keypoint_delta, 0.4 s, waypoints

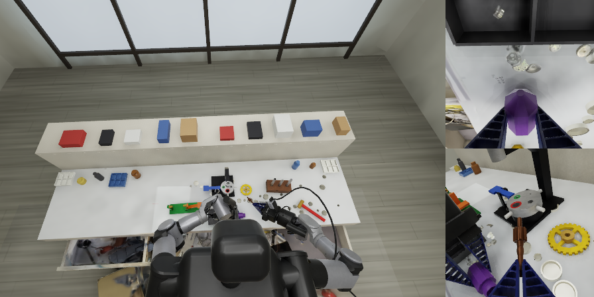R 178 1227 318, -80 31 51, 59 25 77, 5. L 88 1300 267, 34 94 3, -8 0 100, 31. Camera 1317, 0 87 49, 100 0 0

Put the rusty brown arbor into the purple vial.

R516514510494539434476529433 L500500500503500469497500531
